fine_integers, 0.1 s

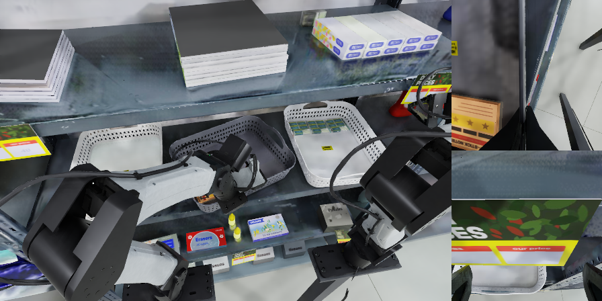R 192 -393 315, 85 0 -53, 0 -100 1, 98. L 190 46 54, 29 -27 -92, -92 -33 -20, 3. Camera -176 124 662, 66 -10 -74, -16 -99 0
19231,-39338,31516,27456,93,15183,9820,19030,4619,5388,24458,-17980,6168,302

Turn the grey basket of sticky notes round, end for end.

19236,-39337,31540,27452,83,15194,9820,21223,1466,6811,26408,-14485,7646,92
